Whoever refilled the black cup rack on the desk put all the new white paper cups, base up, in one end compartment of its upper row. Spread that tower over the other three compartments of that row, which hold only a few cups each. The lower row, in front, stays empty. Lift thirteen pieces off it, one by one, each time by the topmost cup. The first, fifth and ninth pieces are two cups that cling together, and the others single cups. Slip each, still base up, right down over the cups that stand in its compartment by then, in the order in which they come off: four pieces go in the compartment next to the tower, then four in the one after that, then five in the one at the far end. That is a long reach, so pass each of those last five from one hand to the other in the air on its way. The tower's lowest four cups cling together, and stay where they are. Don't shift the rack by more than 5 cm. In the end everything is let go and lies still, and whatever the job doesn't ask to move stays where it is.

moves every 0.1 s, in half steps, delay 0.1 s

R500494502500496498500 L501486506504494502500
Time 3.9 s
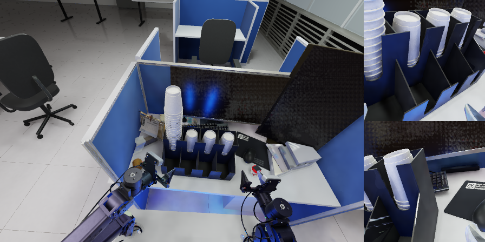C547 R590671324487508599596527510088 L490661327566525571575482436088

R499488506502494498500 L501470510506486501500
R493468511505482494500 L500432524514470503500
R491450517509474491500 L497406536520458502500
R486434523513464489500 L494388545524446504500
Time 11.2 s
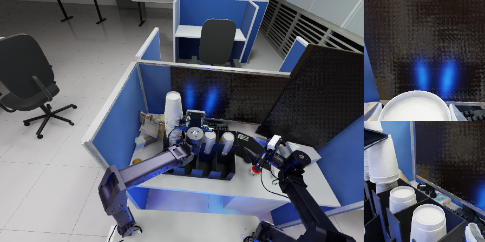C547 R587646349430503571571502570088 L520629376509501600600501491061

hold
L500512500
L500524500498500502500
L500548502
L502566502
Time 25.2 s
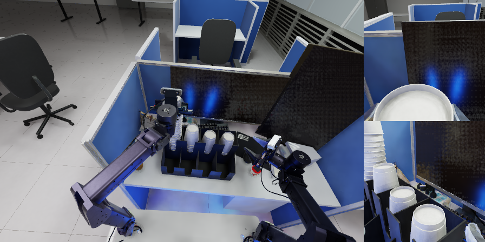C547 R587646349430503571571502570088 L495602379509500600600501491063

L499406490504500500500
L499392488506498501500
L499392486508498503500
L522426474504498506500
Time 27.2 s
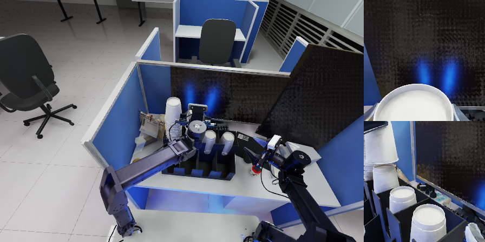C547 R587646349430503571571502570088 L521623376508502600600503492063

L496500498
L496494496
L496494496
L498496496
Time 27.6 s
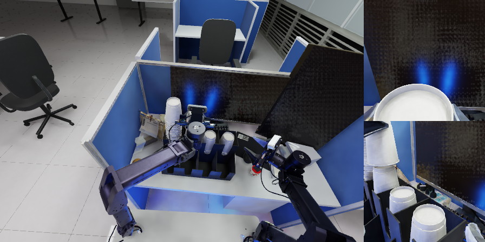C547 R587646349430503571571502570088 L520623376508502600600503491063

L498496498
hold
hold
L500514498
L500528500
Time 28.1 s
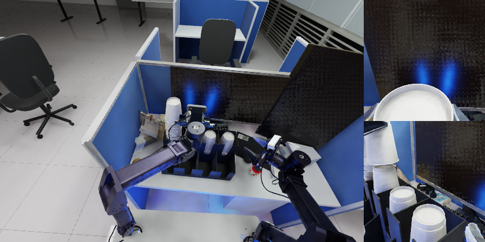C547 R587646349430503571571502570088 L520623376508501600600502491063

L500552502
L502566502
L502574502
L502574504
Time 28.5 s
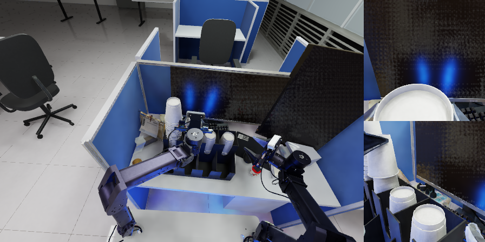C547 R587646349430503571571502570088 L520635375509502600600502491063

L503570506
L503564506
L502544504
L502530504
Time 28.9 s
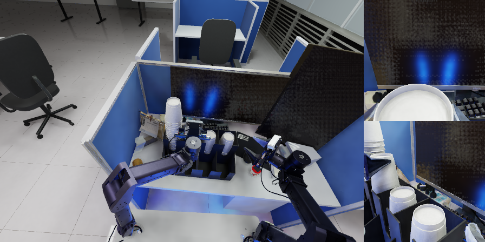C547 R587646349430503571571502570088 L520647376509502600600502491063

L500514504500500500516
L500512504498500500516
L499498486498500500510
L499488468
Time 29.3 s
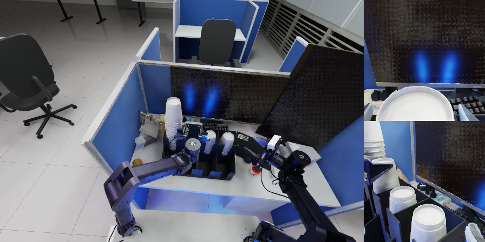C547 R587646349430503571571502570088 L520648376509502600600501491078

L492462428
L486444401
L461424419
L438418453498496504500
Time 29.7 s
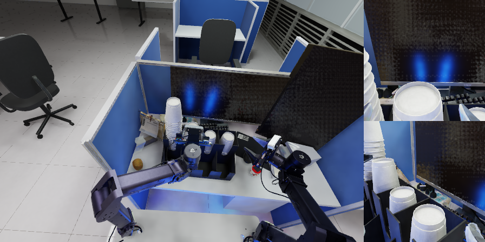C547 R587646349430503571571502570088 L517636360510500599599500490078

L417414489499496506506
L408408508499498506506
L417420513499500506507
L431434512497502508500
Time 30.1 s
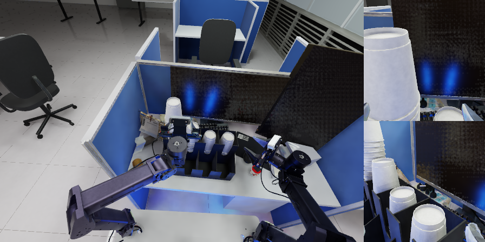C547 R587646349430503571571502570088 L500616359507498600600497493085

L459462510497502508500
L474478506497502508500
L492496505497502506500
L498502504497500506500
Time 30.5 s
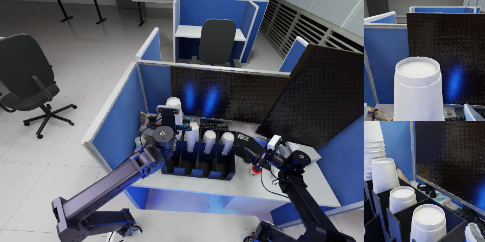C547 R587646349430503571571502570088 L493609361508499600600499492087

L502506502
L502506504
L502506504
L502506504
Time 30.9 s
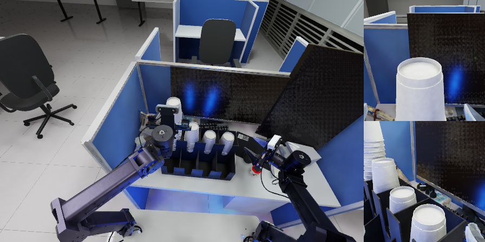C547 R587646349430503571571502570088 L493609361508500600600500492087

L502504502
hold
hold
hold
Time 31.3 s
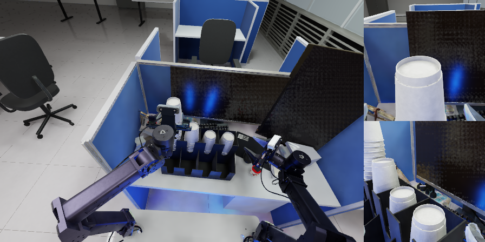C547 R587646349430503571571502570088 L493610361508501600600501492087

L501500514
L502498526
L504498552
L508496570
L510496569502504498493
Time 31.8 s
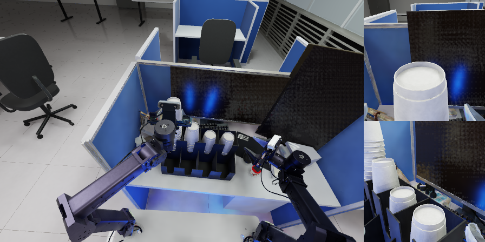C547 R587646349430503571571502570088 L494610370506502600600502494087

L511494557502504498493
L507490536502504496494
L504492522
L503494510502502498478
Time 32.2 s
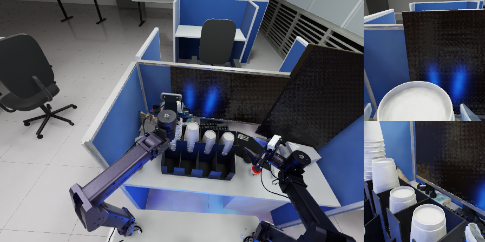C547 R587646349430503571571502570088 L495610378508502600600502492079

L502498504502502498479
L502496500502502498488
L502496500502500498495
L502496500502500498495
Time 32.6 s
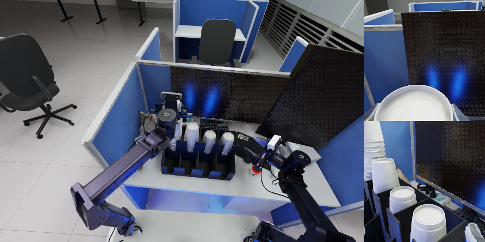C547 R587646349430503571571502570088 L495610379508502600600502492063

L500496500502500498495
L500480498502500498505
L500466496
L500428496
L500404496
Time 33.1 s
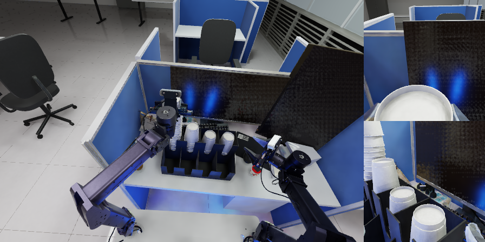C547 R587646349430503571571502570088 L495602379508500600600501492063

L501392494
L502396496494500504500
L528434480493500507500
L551470464493500507500
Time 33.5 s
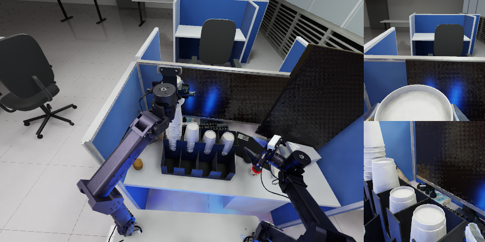C547 R587646349430503571571502570088 L496579377508498600600499492063

L583498443493500507500
L594508430494498504500
L590528444
L574544468
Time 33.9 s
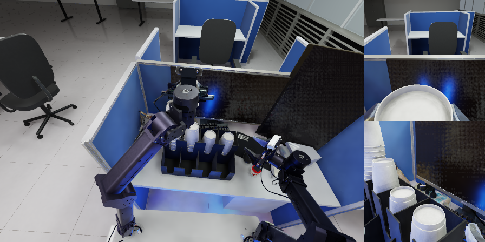C547 R587646349430503571571502570088 L515579365511500599599501489063

L547574512
L532596541
L512610551
L502608546503500494500
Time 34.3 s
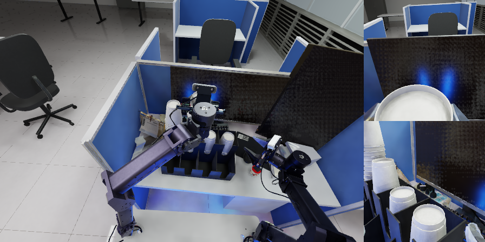C547 R587646349430503571571502570088 L522600370508503600600505492063

L493592533505500492500
L490580523505502494500
L489548513503502494500
L491524507503502494500
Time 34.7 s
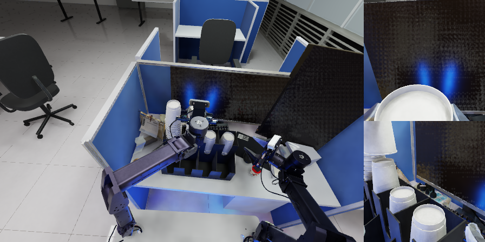C547 R587646349430503571571502570088 L521618376508503600600504492063

L494504501
L496498498
L498496498
L498496498
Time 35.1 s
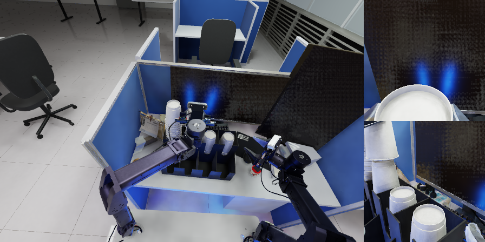C547 R587646349430503571571502570088 L520619376508501600600502491063

L498496498
L498496498
hold
hold
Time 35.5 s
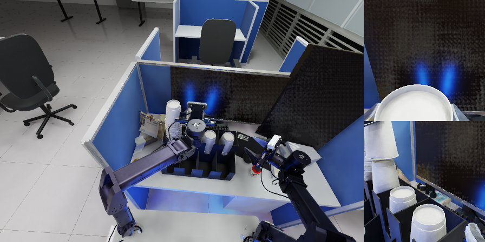C547 R587646349430503571571502570088 L520618376509501600600502491063

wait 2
L500514500
L500528500
L502550502
L502564502
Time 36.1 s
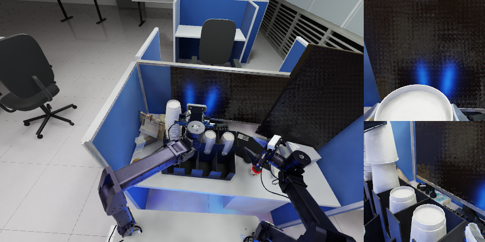C547 R587646349430503571571502570088 L520624376509502600600502491063

L502572502500500500500
L502572502
L502566502
L504564504
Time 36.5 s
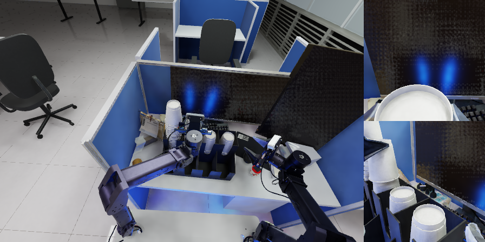C547 R587646349430503571571502570088 L520638376509502600600503491063

L504544504
L502528504
L502512502500500500516
L502508502500498500516
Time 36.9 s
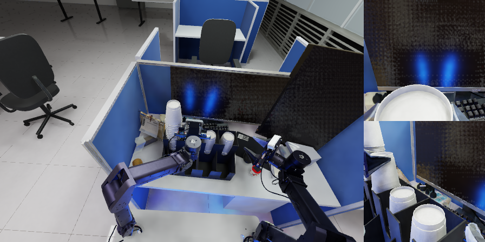C547 R587646349430503571571502570088 L520644376509502600600502491067

L501500486500500500511
L497492468
L492468432
L488452405
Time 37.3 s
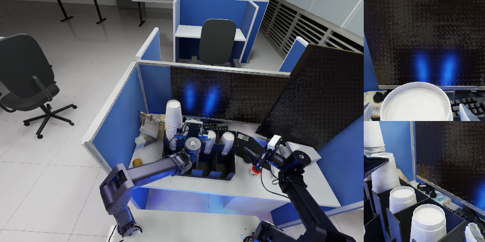C547 R587646349430503571571502570088 L519641370509501600600501491078

L465438419
L441434447498496504500
L416430483499496506506
L408426504499498506506
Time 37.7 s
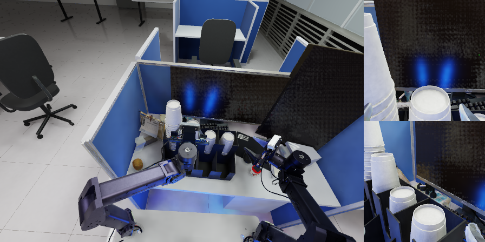C547 R587646349430503571571502570088 L509626358509499600600499491081

L415432513499500506506
L431444512497502506500
L459468510497502506500
L476484506497502506500
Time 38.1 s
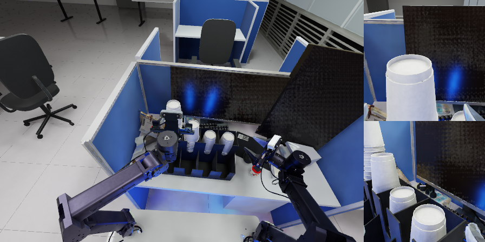C547 R587646349430503571571502570088 L494613360507499600600499493086

L494498504497502506500
hold
L502504502
L502504502
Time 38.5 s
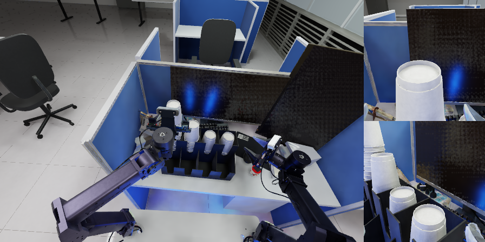C547 R587646349430503571571502570088 L493612361508500600600500492086

L502504502
hold
hold
hold
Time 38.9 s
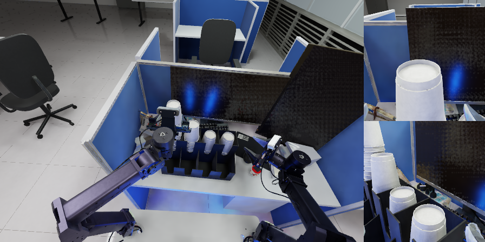C547 R587646349430503571571502570088 L493613361508500600600501492086

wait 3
L501500514
L502498526
L504498552
L508496570
L508496568500502498493
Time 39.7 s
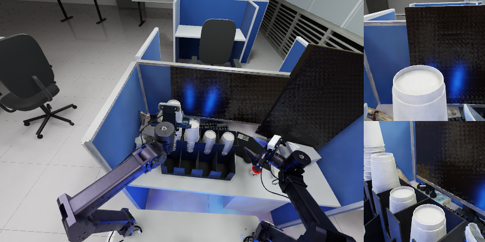C547 R587646349430503571571502570088 L494613370507502600600502493086

L509494555502502498493
L505492536502500498493
L504494522
L501494510502500498477
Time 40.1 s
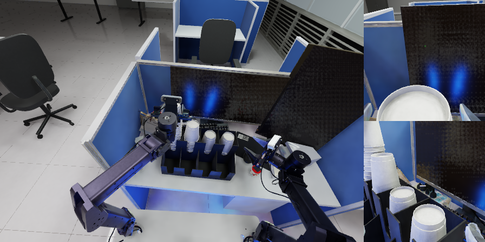C547 R587646349430503571571502570088 L495613378508502600600502492077

L498496504502500498478
L500496500502500498488
L500496500502500498494
L500496500502500498494
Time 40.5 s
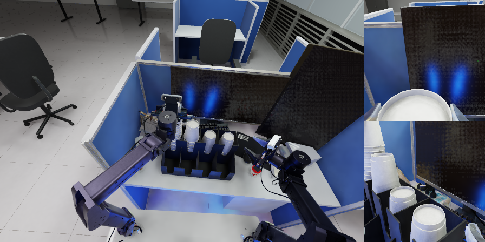C547 R587646349430503571571502570088 L495613379508502600600502492062

L500496500502500498495
L500482498502500498505
L500468496
L499430494
L499404494
